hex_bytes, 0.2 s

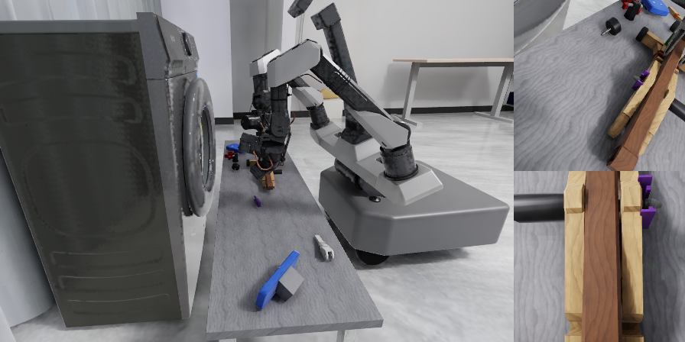R 33 419 1156, 4 99 -15, -100 3 -6, 19. L 27 377 893, -12 74 67, 77 -36 53, 28. Camera 770, 0 37 93, 100 1 0

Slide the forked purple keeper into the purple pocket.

800800800800800800FFF6DB67C6EF86B888B76AF7
